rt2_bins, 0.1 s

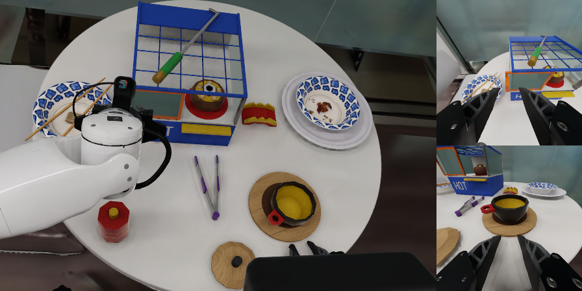R 252 -236 23, 90 8 -43, 9 -100 0, 30. L 492 126 192, 82 -8 -57, -10 -100 0, 35. Camera 5 141 856, 50 -23 -83, -13 -97 19

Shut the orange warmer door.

0 128 128 128 128 128 128 146 135 128 126 128 127 128 123
